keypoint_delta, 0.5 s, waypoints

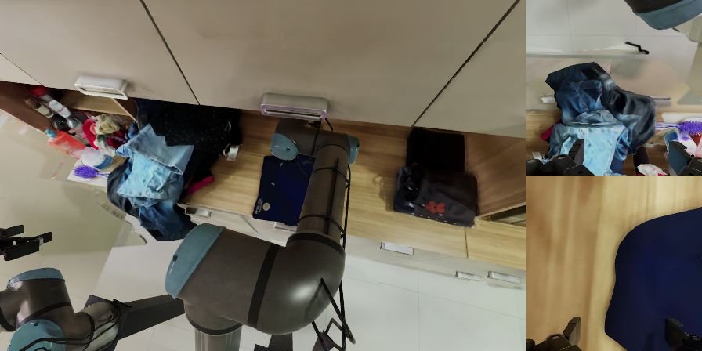R 35 816 434, 0 100 1, -17 1 -99, 88. L -657 551 93, 9 88 47, -98 -1 22, 88. Camera 857, -10 92 38, 99 11 0

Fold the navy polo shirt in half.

R502520505493501458507499538
